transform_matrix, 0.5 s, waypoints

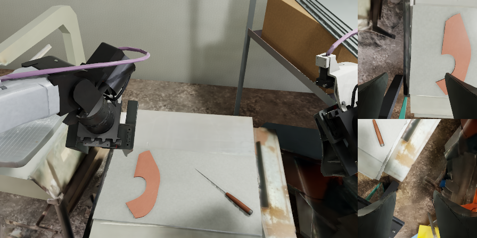R 266 -280 237, 43 31 -85, 58 -82 0, 52. L 318 147 145, 47 8 -88, 8 -100 -4, 80. Camera -102 -62 666, 71 9 -70, 13 -99 0
right matrix: 0.696 0.578 0.426 0.266 0.491 -0.816 0.306 -0.280 0.524 -0.003 -0.852 0.237; gripper: 0.052
left matrix: 0.877 0.085 0.473 0.318 0.055 -0.996 0.075 0.147 0.478 -0.040 -0.878 0.145; gripper: 0.080

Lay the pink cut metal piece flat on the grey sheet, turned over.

right matrix: 0.702 0.571 0.426 0.266 0.482 -0.821 0.306 -0.280 0.524 -0.009 -0.851 0.237; gripper: 0.053
left matrix: 0.872 0.085 0.482 0.310 0.071 -0.996 0.048 0.164 0.484 -0.007 -0.875 0.161
